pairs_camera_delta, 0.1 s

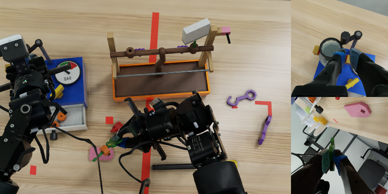R -67 98 824, -84 31 44, 48 81 35, 4. L -251 -81 784, -27 -55 79, 94 -33 10, 7. Camera 910, 0 -33 -94

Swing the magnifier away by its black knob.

R: position x=+0 y=+0 z=+0 grip=-4 | L: position x=-10 y=-13 z=+11 rotation rx=-0.6 ry=-0.7 rz=+0.3
